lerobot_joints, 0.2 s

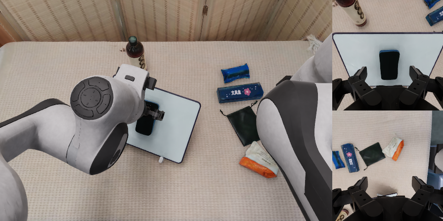R joints -1 -42 0 -153 -1 113 45, 331 -260 316, 2 -1 -100, -100 2 -2, 85. L joints -17 -17 -7 -161 0 165 -50, 411 69 200, 34 -12 -93, -34 -94 -1, 85. Camera 138 -20 852, 38 3 -92, 2 -100 -2
{"right_j1.pos": -1.1, "right_j2.pos": -41.7, "right_j3.pos": 0.3, "right_j4.pos": -153.3, "right_j5.pos": -0.8, "right_j6.pos": 112.8, "right_j7.pos": 45.4, "right_grip.pos": 100, "left_j1.pos": -17.5, "left_j2.pos": -17.5, "left_j3.pos": -7.1, "left_j4.pos": -161.5, "left_j5.pos": -0.2, "left_j6.pos": 164.9, "left_j7.pos": -50.0, "left_grip.pos": 100}

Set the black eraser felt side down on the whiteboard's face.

{"right_j1.pos": -1.1, "right_j2.pos": -41.7, "right_j3.pos": 0.3, "right_j4.pos": -153.3, "right_j5.pos": -0.8, "right_j6.pos": 112.8, "right_j7.pos": 45.4, "right_grip.pos": 100, "left_j1.pos": -20.0, "left_j2.pos": -23.3, "left_j3.pos": -5.3, "left_j4.pos": -163.6, "left_j5.pos": -2.6, "left_j6.pos": 160.7, "left_j7.pos": -47.8, "left_grip.pos": 100}
